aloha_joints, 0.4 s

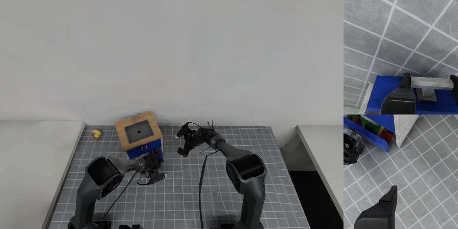R joints 21 111 -72 24 34 -52, 395 -93 123, 24 35 -91, 82 -58 0, 99. L joints -44 120 -60 37 33 78, 316 97 33, 34 16 -93, -42 91 1, 56. Camera -78 -27 965, 63 1 -78, 1 -100 0
[-0.761, 2.094, -1.047, 0.641, 0.576, 1.363, 0.56, 0.366, 1.943, -1.257, 0.424, 0.592, -0.910, 0.99]

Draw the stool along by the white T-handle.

[-0.746, 2.101, -1.058, 0.671, 0.565, 1.350, 0.51, 0.366, 1.943, -1.257, 0.424, 0.592, -0.910, 1.00]
